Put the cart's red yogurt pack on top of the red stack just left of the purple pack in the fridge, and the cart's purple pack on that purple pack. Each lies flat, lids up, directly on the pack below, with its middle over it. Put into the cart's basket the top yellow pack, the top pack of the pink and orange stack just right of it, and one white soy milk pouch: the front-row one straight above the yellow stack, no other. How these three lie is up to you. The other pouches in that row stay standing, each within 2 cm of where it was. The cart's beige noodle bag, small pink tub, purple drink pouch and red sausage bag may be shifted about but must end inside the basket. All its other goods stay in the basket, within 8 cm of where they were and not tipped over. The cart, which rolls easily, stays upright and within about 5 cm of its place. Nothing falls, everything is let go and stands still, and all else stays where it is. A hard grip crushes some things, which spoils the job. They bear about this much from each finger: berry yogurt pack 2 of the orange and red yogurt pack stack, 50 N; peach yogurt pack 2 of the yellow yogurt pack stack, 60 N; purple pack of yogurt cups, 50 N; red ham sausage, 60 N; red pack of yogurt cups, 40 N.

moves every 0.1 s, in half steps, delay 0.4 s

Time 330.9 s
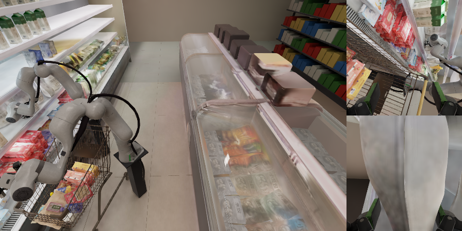C538 R127741616472510595406518470080e211653606 L275720401435542563470409530088e370649458

R499500502500500500460
R499500502500500500460
hold
hold
hold
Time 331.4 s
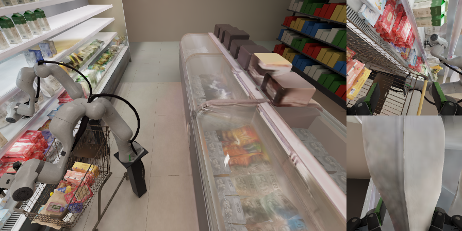C538 R127741616472510595406518470069e211653606 L275720401435542563470409530088e370649458

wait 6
R506500501496498511490
R515498502492500523490
R532496504482500549490
R549494507474500572490
R564500508464498590490
R574506507458494600490
R574516507455492603490
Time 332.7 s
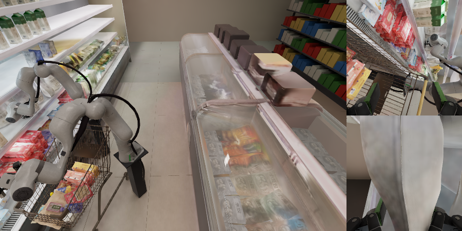C538 R127740616472509596405513471069e211652606 L275720401435542563470409530088e370649458

R573526504453488602490
R569536504453486602490
R566542505454486600490
R562544504456486599490
R557542504461488600490
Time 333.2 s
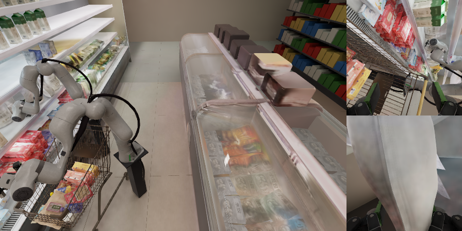C538 R136738619468507594414456474068e218648608 L275720401435542563470409530088e370649458

R551528503464490601490
R545514502468492603490
R540482495472498604490
R536454488477502604490
R541420463486504584490
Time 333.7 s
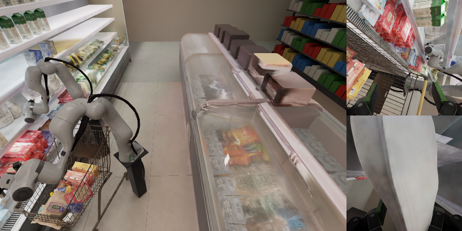C538 R148750622458506590468406492067e222647608 L275720401435542563470409530088e370649458

R548398442491504566490
R555384409496500544490
R560376392499498531490
R568374373501498523490
R573374364502500522490
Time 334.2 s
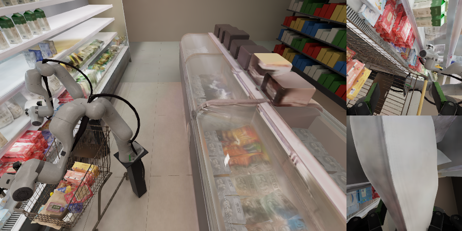C538 R154753620457501590519402510067e221649604 L275720401435542563470409530088e370649458

R579378354501502519490
R581386346503502515490
R580396339504502514490
R580408334506504510490
R579424329507496508490
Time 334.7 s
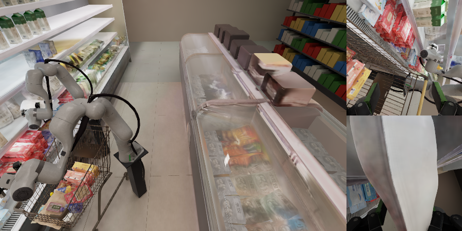C538 R163743599456500590528405514067e225649599 L275720401435542563470409530088e370649458

R578434326508488507490
R579444324509476505490
R580446323509466505490
R575442322510460508490
R572436320509456509490
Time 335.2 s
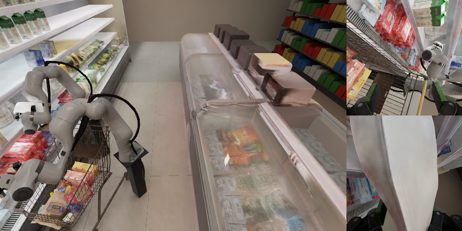C538 R176732570452500588533407518067e229652590 L275720401435542563470409530088e370649458

R571432322509456509490
R571432322507458508490
R574432326507458508490
R575434327504458509490
R587440335502452508490
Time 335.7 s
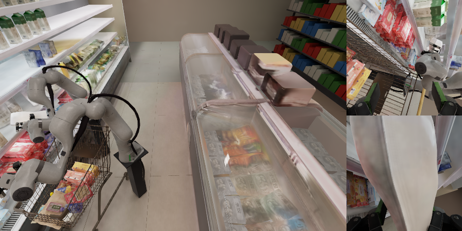C538 R190733537431500573526407525066e234661576 L275720401435542563470409530088e370649458

R597448341502446505490
R609458348501438503490
R616462352500430500490
R622462355500426500490
R622460357498422499490
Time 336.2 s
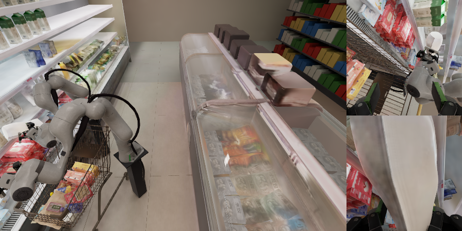C538 R205731501410500543516407532066e244670566 L275720401435542563470409530088e370649458

R620458361499420502490
R618456364496418503490
R619462376497420501490
R619470388497422501490e490466526
R621490409498428499490e486472522
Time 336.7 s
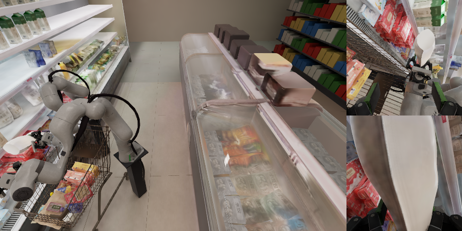C538 R228738472400508497491407535066e251672564 L275720401435542563470409530088e370649458

R621512425500430496490
R620536436502434492490
R621550439503436490490
R619558438501440489490
R620560436499442486490
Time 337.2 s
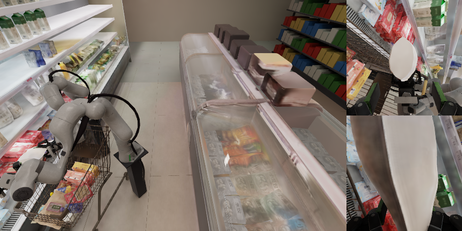C538 R252749450414517452468408524066e252672564 L275720401435542563470409530088e370649458

R602570444501450487490
R582578452502460485490
R555592459503472486490
R536602460505482487490
R527608460507486488490
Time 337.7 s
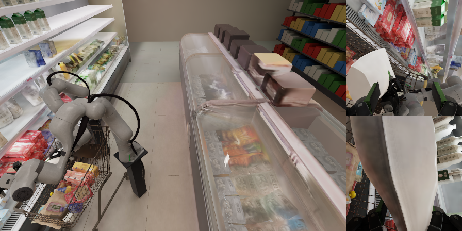C538 R274773442441532426454411498066e249678560 L275720401435542563470409530088e370649458

R528610458508486490490e483600465
R527598455512484495490e484596471
R527586455518482501490
R522556453519482506490
R516530450517482510490
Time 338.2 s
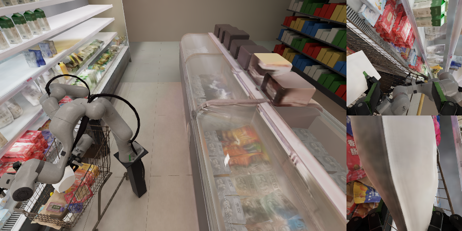C538 R279803442454546424449416481066e247691554 L275720401435542563470409530088e370649458

R513502448510484510490
R513490452506486510490
R517496461505486507490
R517512469507488508490
R522516473506490506490
